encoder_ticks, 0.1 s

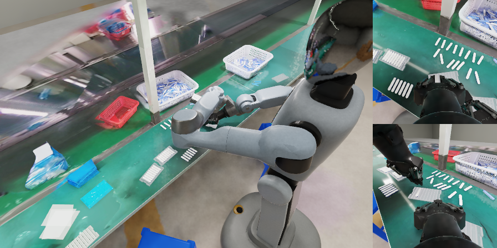R joints -39 42 -22 102 48 -23 5, 524 -86 11, 64 50 -58, 61 -79 0, 0. L joints -21 -74 74 -88 -149 -11 -76, 528 5 40, 37 13 -92, 33 -94 0, 17. Camera -13 731 1016, 43 -55 -72, -79 -61 0
1603,2528,1802,3203,2595,1788,2109,0,1810,1201,2885,1045,350,1919,1178,17

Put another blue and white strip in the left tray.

1620,2519,1778,3203,2611,1799,2119,0,1789,1245,2902,1044,379,2042,1256,17
